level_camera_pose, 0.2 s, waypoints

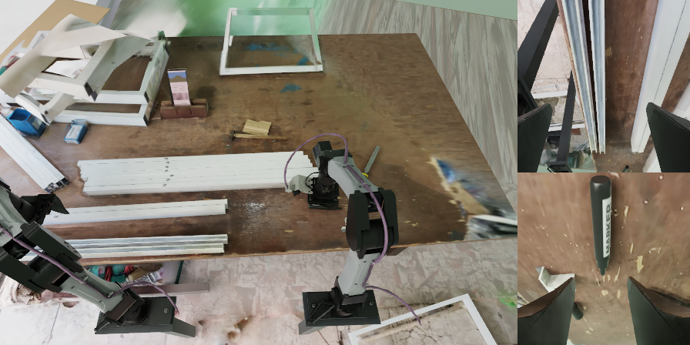R 254 916 458, 0 100 -2, 8 2 100, 47. L -578 800 314, 0 100 1, -4 -1 100, 86. Camera 978, 1 85 53, 100 -1 0
R563729364500600498508502600047 L356700329500600501496499600086

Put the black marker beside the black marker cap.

R563729364501600498507501600047 L356700329499600501496499600087
